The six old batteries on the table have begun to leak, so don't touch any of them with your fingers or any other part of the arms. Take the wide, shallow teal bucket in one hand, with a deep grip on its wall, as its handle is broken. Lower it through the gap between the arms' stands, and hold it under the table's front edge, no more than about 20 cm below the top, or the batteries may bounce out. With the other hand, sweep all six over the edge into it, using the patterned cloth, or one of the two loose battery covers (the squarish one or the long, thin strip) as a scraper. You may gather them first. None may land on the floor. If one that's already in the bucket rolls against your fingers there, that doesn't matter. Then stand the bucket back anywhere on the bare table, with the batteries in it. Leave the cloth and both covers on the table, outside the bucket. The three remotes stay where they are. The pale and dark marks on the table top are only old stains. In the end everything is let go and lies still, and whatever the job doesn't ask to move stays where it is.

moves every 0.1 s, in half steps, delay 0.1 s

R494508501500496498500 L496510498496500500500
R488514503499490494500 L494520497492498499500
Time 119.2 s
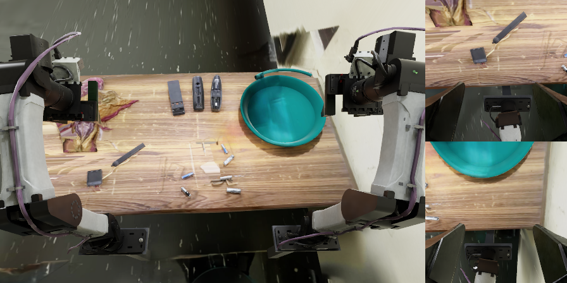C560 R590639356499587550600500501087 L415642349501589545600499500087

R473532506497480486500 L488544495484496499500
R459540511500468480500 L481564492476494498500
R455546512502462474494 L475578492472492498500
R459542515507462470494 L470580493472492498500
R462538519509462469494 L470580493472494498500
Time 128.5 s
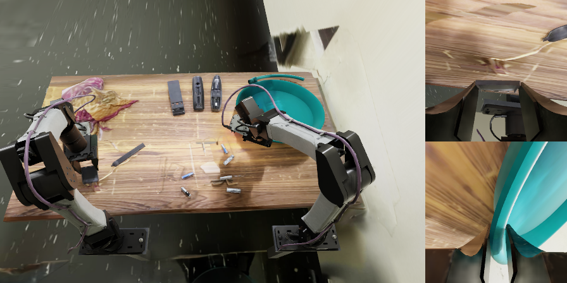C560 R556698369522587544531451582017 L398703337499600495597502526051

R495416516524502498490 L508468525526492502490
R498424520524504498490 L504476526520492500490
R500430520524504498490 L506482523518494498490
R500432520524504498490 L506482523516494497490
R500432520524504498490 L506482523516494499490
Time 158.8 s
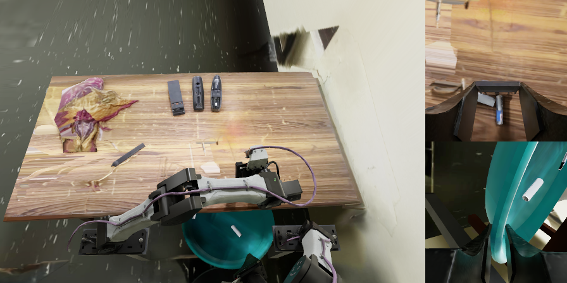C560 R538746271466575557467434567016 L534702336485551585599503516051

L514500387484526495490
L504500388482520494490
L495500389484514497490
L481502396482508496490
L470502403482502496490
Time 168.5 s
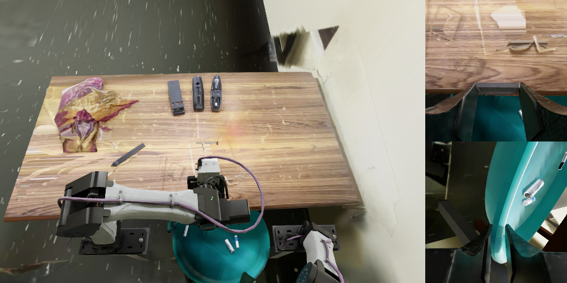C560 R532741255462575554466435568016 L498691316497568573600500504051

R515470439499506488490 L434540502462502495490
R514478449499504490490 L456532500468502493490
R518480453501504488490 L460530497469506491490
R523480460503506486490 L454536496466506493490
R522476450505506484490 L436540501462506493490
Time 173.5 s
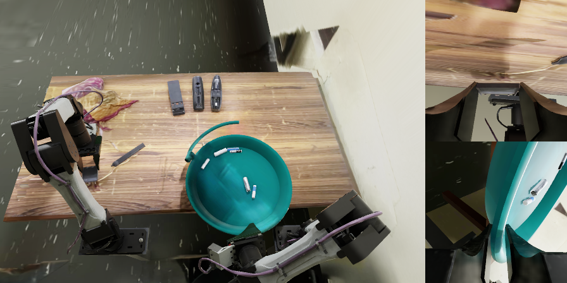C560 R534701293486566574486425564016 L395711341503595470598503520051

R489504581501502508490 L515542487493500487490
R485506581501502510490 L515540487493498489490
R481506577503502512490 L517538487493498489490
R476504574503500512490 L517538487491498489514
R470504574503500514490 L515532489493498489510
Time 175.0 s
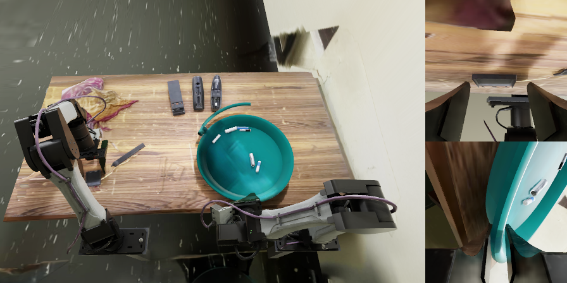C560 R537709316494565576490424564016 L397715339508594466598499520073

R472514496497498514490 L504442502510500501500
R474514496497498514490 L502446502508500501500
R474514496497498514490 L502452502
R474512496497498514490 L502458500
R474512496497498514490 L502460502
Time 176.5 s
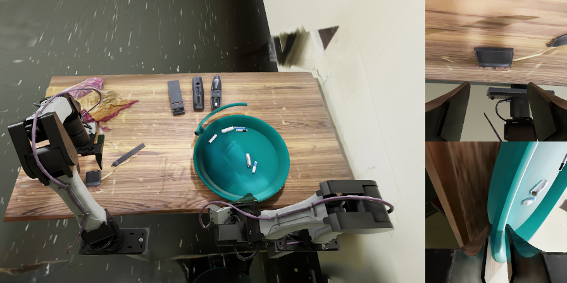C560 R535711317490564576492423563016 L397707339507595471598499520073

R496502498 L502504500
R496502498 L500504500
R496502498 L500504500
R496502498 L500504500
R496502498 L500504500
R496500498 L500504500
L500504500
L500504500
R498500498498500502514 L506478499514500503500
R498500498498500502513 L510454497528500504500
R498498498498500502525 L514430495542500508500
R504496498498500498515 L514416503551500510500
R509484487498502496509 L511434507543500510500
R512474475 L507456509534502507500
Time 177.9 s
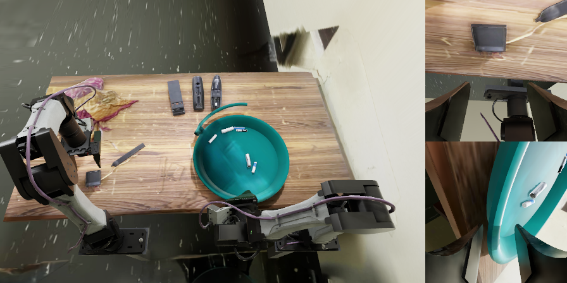C560 R533710316487564576495423564041 L400693337502600492598499521073

R518454459497502494500 L503486510520502504500
R522440450497506494500 L499502510512502501500
R538432455491512491500 L497506512508502503500
R555432465485518487500 L495504514508502503500
R576434480473526482508 L495504514508502503500
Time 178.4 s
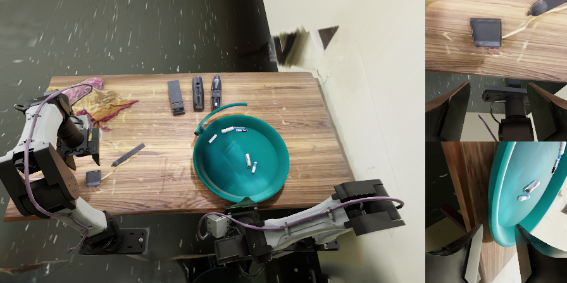C560 R531701307483565574497425566041 L401691337502600496598499521073

R586436485466528479508 L495502514508502503500
R587438487460530477511 L495502512508502503500
R587446489460528477506 L497500508
R577460489464522475500 L498498504
R571468486468518475505
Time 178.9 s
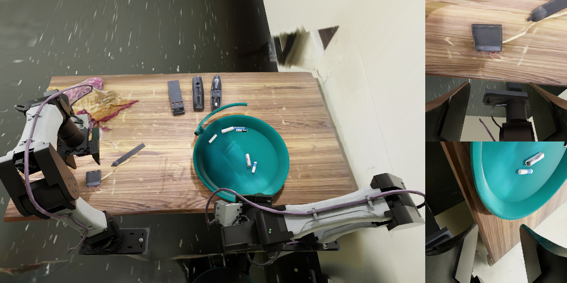C560 R540688306493579561509439579054 L400692338501600500598499520073

R561472485470516477505
R556472485472514480500
R549472486475510482500
R545476486477508482500
R539480487481504482500
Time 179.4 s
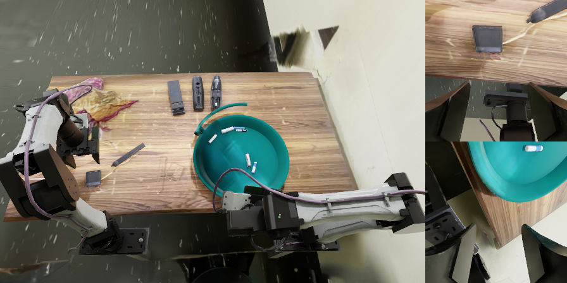C560 R545683305500586552515449585058 L400692338501600500598499519073

R537480489481504484500
R537480489481504484500
R537478489481506486500
R533480489483504487500
R531486489485502487500
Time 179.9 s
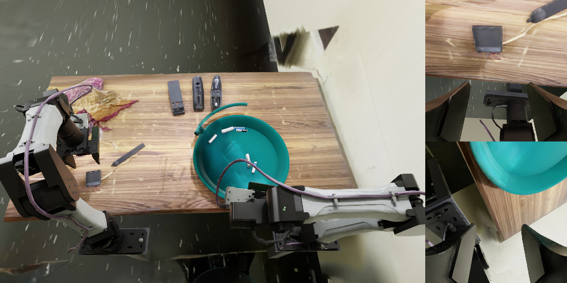C560 R548681304503588547517453587058 L400692338501600500598499519073

R527490488487500487500
R525490490489500487500
R523490490489500487500
R523490492489500487500
R521492492491500489500
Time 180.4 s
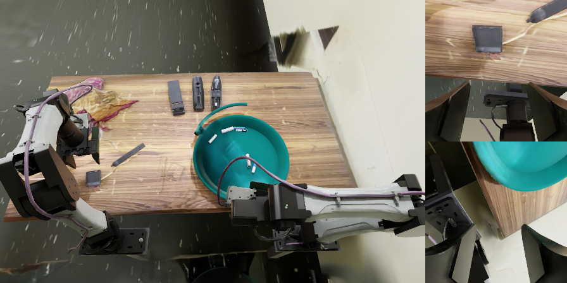C560 R549680304504590544516456588058 L400692338501600500598499519073

R517496493495500492500
R510500497497500494500
R504500498
hold
hold
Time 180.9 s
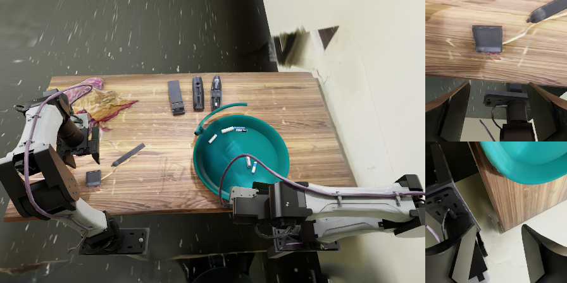C560 R551680303508591541514458590058 L400692338501600500598499519073

hold
hold
hold
hold
hold
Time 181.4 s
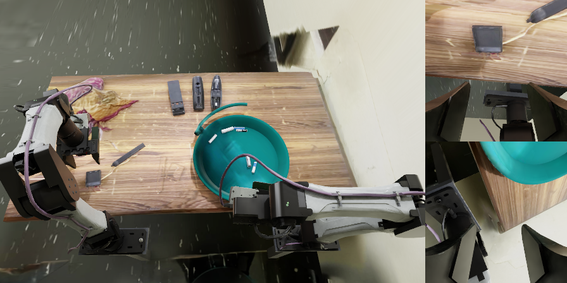C560 R551680303508591541514458590058 L400692338501600500598499519073

hold
hold
hold
hold
hold
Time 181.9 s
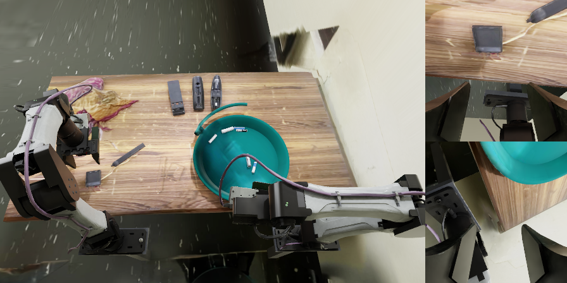C560 R551680303508591541514458590058 L400692338501600500598499519073

hold
hold
hold
hold
hold
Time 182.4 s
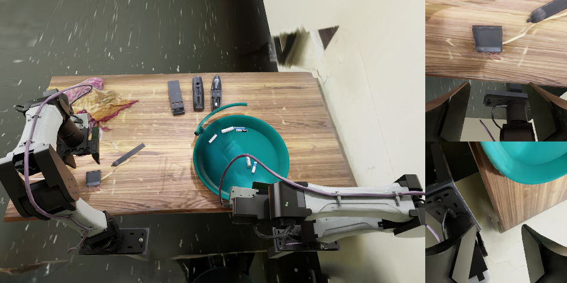C560 R551680303508591541514458590058 L400692338501600500598499519073

done
